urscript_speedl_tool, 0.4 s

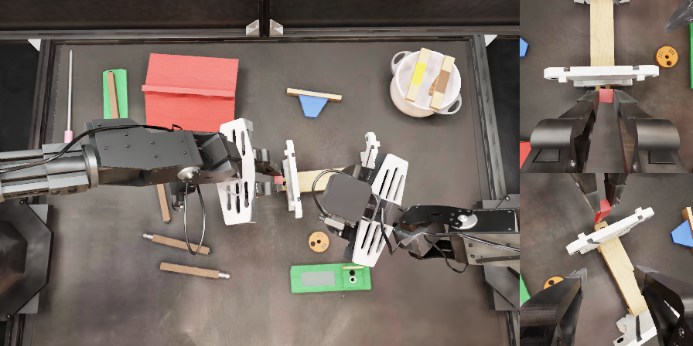R 102 589 86, -53 78 33, 32 -18 93, 46. L 19 615 116, 50 87 3, 8 -1 -100, 13. Camera 705, -1 98 20, 100 1 0

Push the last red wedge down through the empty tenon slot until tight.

speedl(in_tool([0.000, 0.000, 0.000, 0.00, 0.00, 0.00]), a=5) # right
rq_move(57) # right
speedl(in_tool([-0.013, 0.000, 0.021, 0.00, 0.00, -0.01]), a=5) # left
rq_move(255) # left
